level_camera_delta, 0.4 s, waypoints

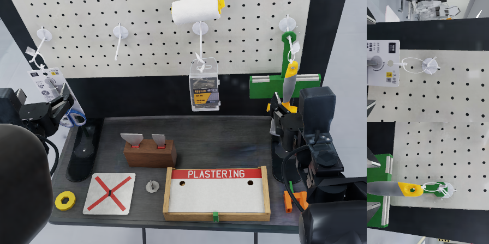R 147 576 520, -5 15 99, 100 0 5, 48. L -376 554 592, -2 3 100, 100 -3 3, 96. Camera 883, -9 76 64, 99 12 0

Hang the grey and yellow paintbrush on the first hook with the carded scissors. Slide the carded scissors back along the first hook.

R506490518500500500497 L499492519501500500499
